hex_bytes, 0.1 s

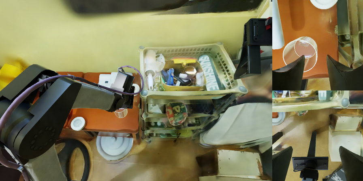R 267 253 204, 3 88 47, 100 0 -7, 87. L -75 610 328, 8 81 58, 99 0 -14, 41. Camera 724, -3 84 54, 100 4 0

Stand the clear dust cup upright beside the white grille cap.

8008008008008008000007B87F58618007DE7FD89B
